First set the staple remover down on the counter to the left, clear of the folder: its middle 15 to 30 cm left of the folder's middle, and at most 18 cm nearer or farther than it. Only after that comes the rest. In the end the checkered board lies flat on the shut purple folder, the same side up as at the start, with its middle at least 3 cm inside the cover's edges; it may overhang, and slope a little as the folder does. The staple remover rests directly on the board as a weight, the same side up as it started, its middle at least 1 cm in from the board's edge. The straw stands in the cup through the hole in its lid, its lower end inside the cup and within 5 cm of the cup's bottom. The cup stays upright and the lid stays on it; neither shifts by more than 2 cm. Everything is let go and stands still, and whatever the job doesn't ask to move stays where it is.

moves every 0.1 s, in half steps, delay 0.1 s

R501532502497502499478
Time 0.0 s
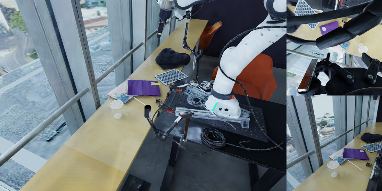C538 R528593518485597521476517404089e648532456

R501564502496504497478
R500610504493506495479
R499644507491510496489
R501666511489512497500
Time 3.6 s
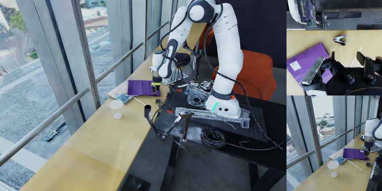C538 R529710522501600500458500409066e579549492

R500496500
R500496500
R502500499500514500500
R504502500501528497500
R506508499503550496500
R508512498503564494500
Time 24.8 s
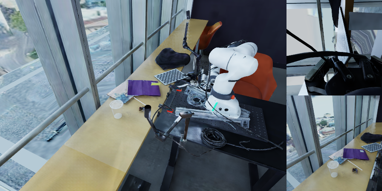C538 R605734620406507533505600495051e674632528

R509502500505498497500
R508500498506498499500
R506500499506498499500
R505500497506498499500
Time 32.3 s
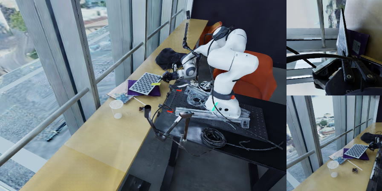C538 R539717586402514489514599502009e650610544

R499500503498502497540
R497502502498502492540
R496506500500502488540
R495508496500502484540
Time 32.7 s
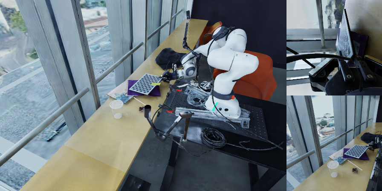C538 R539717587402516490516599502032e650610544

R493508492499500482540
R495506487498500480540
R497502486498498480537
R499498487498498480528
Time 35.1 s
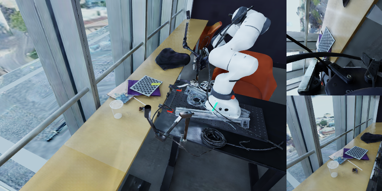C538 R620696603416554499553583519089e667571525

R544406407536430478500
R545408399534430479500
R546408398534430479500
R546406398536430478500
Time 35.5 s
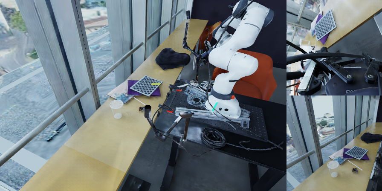C538 R629682594429568481549567556089e661558517

R546404398536432478500
R544402395536432478500
R543402393534432479500
R545404392534430479500
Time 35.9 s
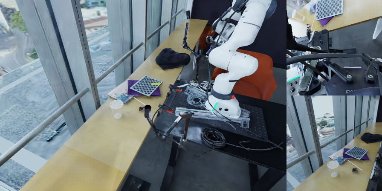C538 R636670585446580474531548582089e652546508

R547406391533430477500
R548408389533430477500
R548410389535432476500
R546412390535432476500
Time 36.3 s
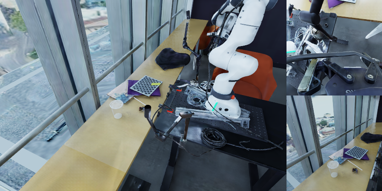C538 R643657576465590474504529596089e639535493

R548414393536432475500
R538420396536430475500
R527426398536430475500
R508434399536428478500
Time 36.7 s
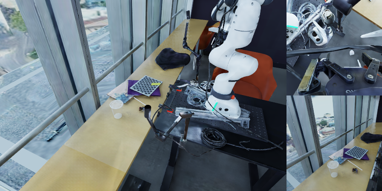C538 R647645566481596480476515596089e624530477

R488440401535426480500
R456446405532424487500
R431452410529424491500
R401462413527422494500e415574307
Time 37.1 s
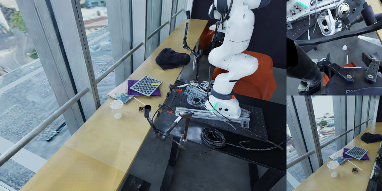C538 R644634555497599490438506578089e607533453

R379468414521420497500e441584308
R357478413515422498500
R344484413510424501500
R337490417505426502500
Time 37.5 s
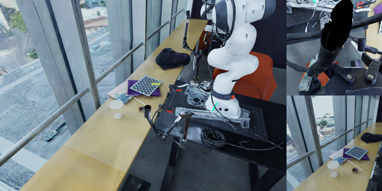C538 R627630547501600498415502552089e601540434

R334496421504428503500
R336498424501428502500
R335500427499428503500
R340500431497430504500
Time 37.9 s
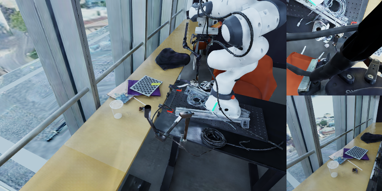C538 R597627537502600502401502513089e608547417

R344498434496430505500
R363494444495440503500
R380492453493448504500
R421496469493466504500e520480519
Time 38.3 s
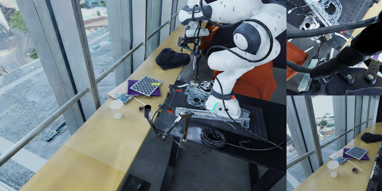C538 R576627529502600504402503482089e615548413

R454500480490480503500e510480522
R480502488490488503500
R490504494490492503500
R494502494493494504500
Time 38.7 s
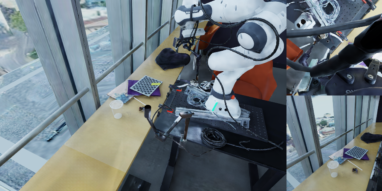C538 R571627527502600503403503475089e617547414

R495502496493496504500
R497500495495496503500
R497498495495496503500
R497498495495496503500
R497498495495496503500
R497500495495496503500
R497500495495496503500
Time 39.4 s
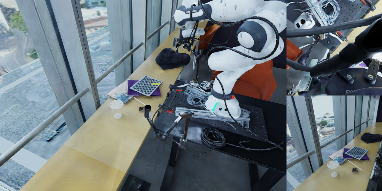C538 R571627527502600502403502474089e617547415

R497500495495498503500
R497498495495498503500
R497498495
R495498496496498505500e501496506
R487498498496500505500e508488514
R475500500495502507500e517478527
R459502505493506508500e528464546
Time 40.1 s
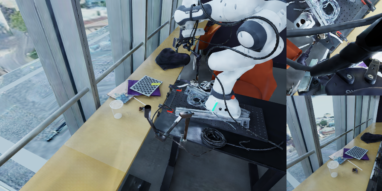C538 R570627527501600502404502473089e618545417

R440506508494512510500e540450567
R427512513494516510500e546440591
R414522514492518511500e545432613
R400534514490520510500e538430634
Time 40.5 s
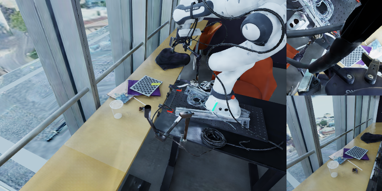C538 R562627528497600501402497479089e622540425

R390546513487524510500e526432653
R381560512486528508500e508438670
R373576507485530506500e488448679
R367594499484532504500e463462683
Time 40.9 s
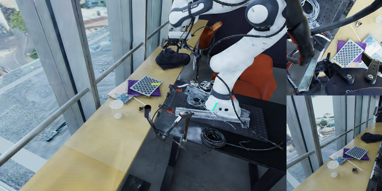C538 R546633529492600499401492491089e625532443

R363612489485534502500e440478683
R363628480486536499500e415494676
R368644469486536496500e392512664
R375658460489536492500e372528645
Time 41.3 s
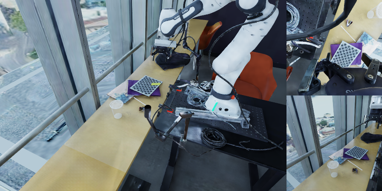C538 R526649525490599495401491507089e617530466

R386668452492536491500e358544623
R397674443496534489500e351558599
R412676437499532489500e349568573
R427672435501530490500e352576551
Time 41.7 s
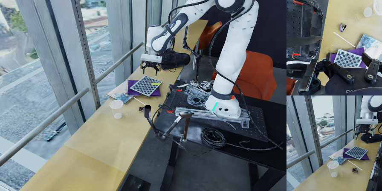C538 R511674515494600493403495523089e599536481

R443666438505528488500e360580528
R456656442506526490500e372582512
R467640450509522491500e387578499
R478622457508518493500e403572490
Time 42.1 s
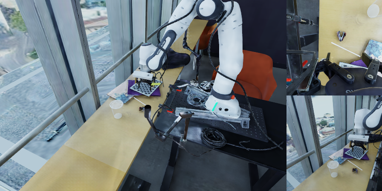C538 R504697504498600495406500535089e580546485

R486602467509514495500e422562484
R490578478508512498500e441550485
R494552490508510498500e461534487
R498528501506508499500e479518491
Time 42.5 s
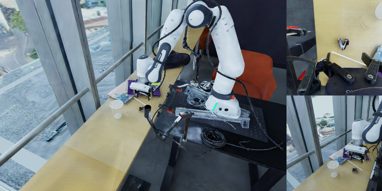C538 R503710498500600498408501539089e571553484

R499512507504506500500
R500502509
R502500508
R504500507
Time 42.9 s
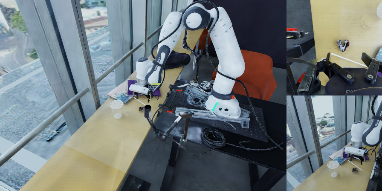C538 R502712498500600499408501540089e568556483

R506502506
R506502506
R505502504
R504502503
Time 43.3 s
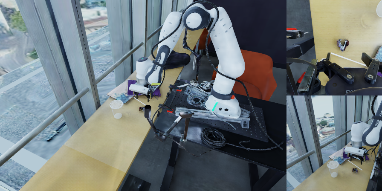C538 R502712498500600499409501541089e568556483

R503502501
R504502500
R504502500
R504502500
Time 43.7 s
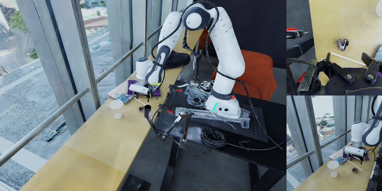C538 R502712498500600500409500541089e568556483

R504502500
R504500500
R504500500
R504500500
hold
R502530492500508500478
R499560487500514500478
